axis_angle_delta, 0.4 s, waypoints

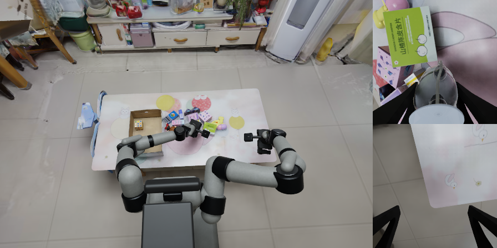R 269 -466 200, 1 0 -100, 98 -17 1, 89. L 446 -137 73, 30 -37 -88, -78 44 -45, 47. Camera -135 -43 1296, 46 -2 -89, -5 -100 -1

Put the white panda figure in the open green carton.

right rotation: -0.51 0.86 -0.04 0.1; gripper: 8.9
left position: -1.5 5.4 7.6; rotation: 0.63 0.52 0.57 1.1; gripper: 4.2
